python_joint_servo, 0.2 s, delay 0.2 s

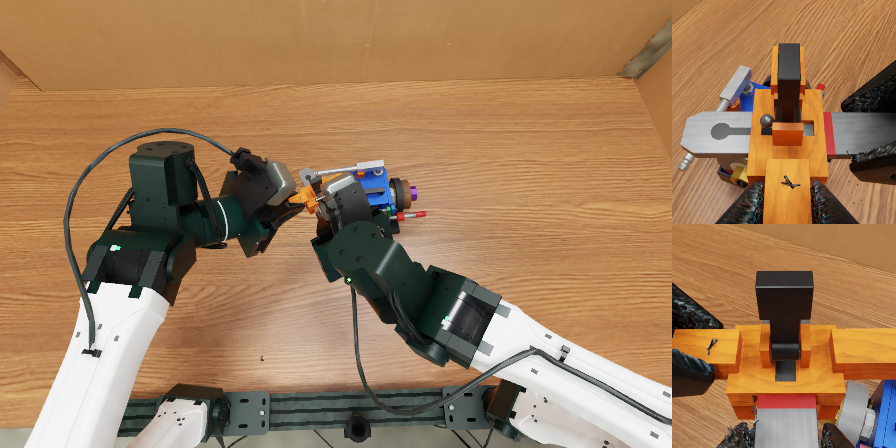R joints 57 75 60 -17 25 15, 278 39 273, 77 40 -49, 46 -89 1, 22. L joints -8 69 61 -36 46 34, 294 92 281, 41 -78 -48, -89 -46 0, 16. Camera 62 39 785, 37 -2 -93, -3 -100 1
right.servo_j([0.989, 1.303, 1.041, -0.299, 0.428, 0.261])
right.gripper.move(0.022)
left.servo_j([-0.138, 1.206, 1.059, -0.621, 0.802, 0.600])
left.gripper.move(0.016)

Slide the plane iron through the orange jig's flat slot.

right.servo_j([0.986, 1.309, 1.043, -0.295, 0.428, 0.260])
right.gripper.move(0.036)
left.servo_j([-0.138, 1.207, 1.059, -0.621, 0.803, 0.600])
left.gripper.move(0.000)
